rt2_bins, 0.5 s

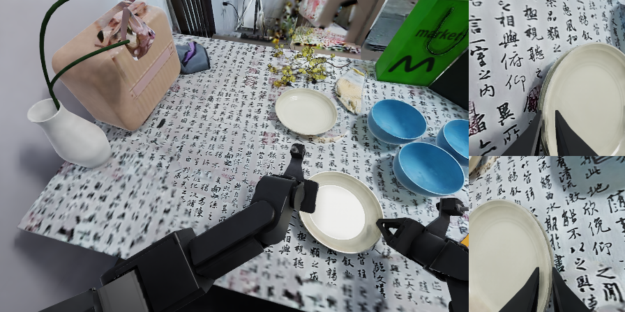R 318 -319 49, 60 11 -79, -38 -83 -40, 14. L 399 -144 45, 30 -53 -79, -38 -83 41, 14. Base. Camera 218 24 543, 50 0 -87, 0 -100 0

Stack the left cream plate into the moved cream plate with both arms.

0 127 130 138 134 129 128 169 128 132 138 130 132 127 169 128 128 128
